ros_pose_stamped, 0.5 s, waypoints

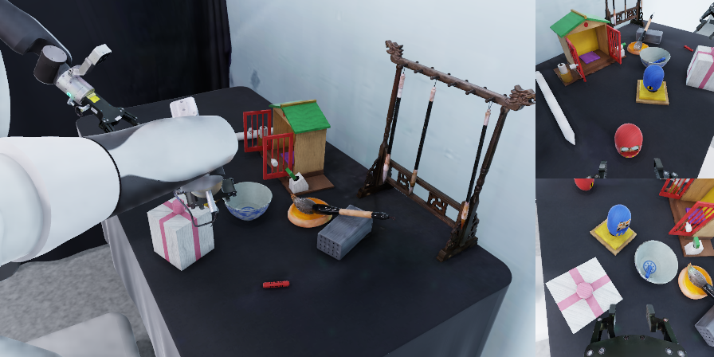R 386 -168 145, 29 61 -74, 96 -21 19, 43. L 311 274 105, 57 -55 -62, -70 -72 0, 68. Camera 178 -813 621, 38 75 -54, 90 -45 0
right_pose: {position: {x: 0.3860, y: -0.1679, z: 0.1449}, orientation: {x: -0.707, y: -0.610, z: -0.328, w: 0.146}}
right_gripper: {position: 0.0435}
left_pose: {position: {x: 0.3111, y: 0.2744, z: 0.1054}, orientation: {x: 0.832, y: -0.340, z: 0.407, w: 0.164}}
left_gripper: {position: 0.0680}

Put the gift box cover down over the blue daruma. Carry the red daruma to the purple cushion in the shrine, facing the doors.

right_pose: {position: {x: 0.3111, y: -0.1620, z: 0.1577}, orientation: {x: -0.752, y: -0.506, z: -0.351, w: 0.235}}
right_gripper: {position: 0.0442}
left_pose: {position: {x: 0.3100, y: 0.2754, z: 0.1044}, orientation: {x: 0.833, y: -0.340, z: 0.405, w: 0.163}}
left_gripper: {position: 0.0694}
